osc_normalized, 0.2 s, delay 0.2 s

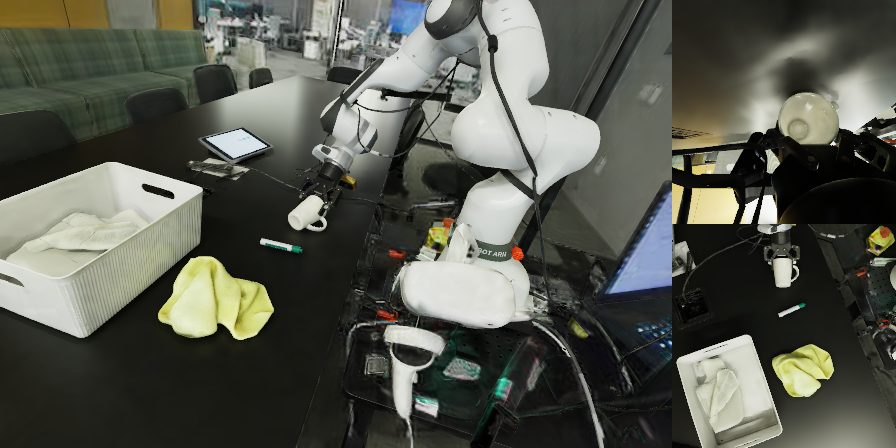R 447 -213 44, 18 70 -69, -95 31 7, 79. Camera 170 660 575, 18 -83 -53, -95 -29 14

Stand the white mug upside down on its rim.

[0.009, -0.001, 0.001, 0.007, -0.010, -0.002, -1.00]
